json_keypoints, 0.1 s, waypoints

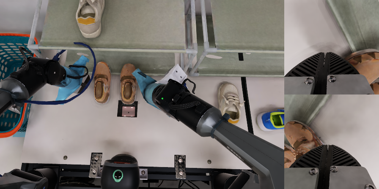R 280 -34 230, 36 20 -91, -64 -66 -40, 0. L 320 188 179, 22 -13 -97, 84 -49 25, 0. Camera 88 -18 846, 29 0 -96, 3 -100 0
{"right": {"points": [236.8, -58.0, 339.0, 286.8, -27.4, 233.9, 274.1, -40.6, 225.9]}, "left": {"points": [294.0, 203.5, 295.4, 328.4, 183.6, 181.8, 311.7, 193.4, 176.7]}}

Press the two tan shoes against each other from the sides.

{"right": {"points": [237.6, -56.7, 337.2, 287.4, -26.2, 231.9, 274.8, -39.5, 224.0]}, "left": {"points": [292.8, 203.4, 294.4, 327.5, 183.3, 180.9, 310.9, 193.1, 175.8]}}
